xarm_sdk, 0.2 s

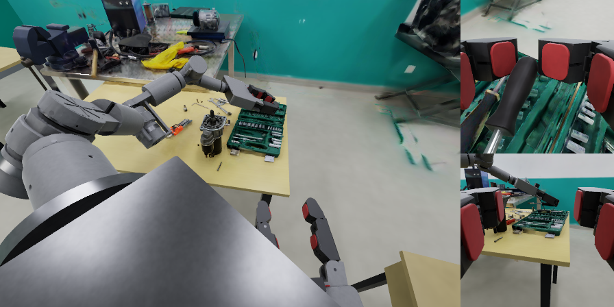R 380 113 206, 66 75 3, 75 -66 -1, 106. L 867 480 96, 77 -45 -46, -52 -85 -4, 2. Base. Head 46 48. Camera 118 44 675, 47 48 -75, 71 -70 0
right.set_servo_cartesian([380.4, 113.4, 206.0, -21.8, -87.9, -109.5])
right.set_gripper_position(849)
left.set_servo_cartesian([866.9, 479.8, 96.5, -175.3, -62.8, -35.4])
left.set_gripper_position(19)
base.move(0.0, 0.0, 0.0)
head.move(45.8, 48.3)

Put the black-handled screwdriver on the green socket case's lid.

right.set_servo_cartesian([380.4, 113.3, 206.0, -18.7, -87.9, -112.5])
right.set_gripper_position(845)
left.set_servo_cartesian([870.6, 475.8, 92.4, -176.0, -62.8, -34.5])
left.set_gripper_position(0)
